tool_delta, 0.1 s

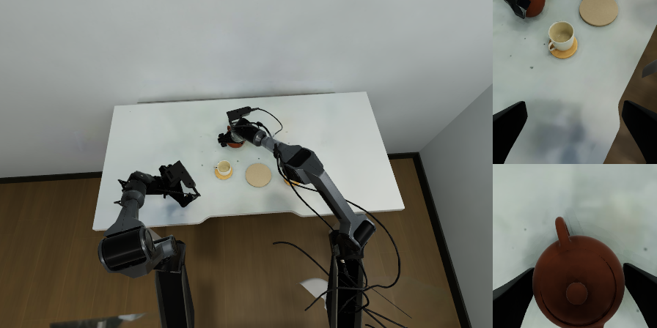R -52 1041 658, -14 91 39, 95 1 32, 97. L -214 936 395, 46 82 34, 57 2 -82, 100. Camera 1072, -1 89 46, 100 1 0

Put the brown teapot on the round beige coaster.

R501499503501501500501 L500500500500500500500
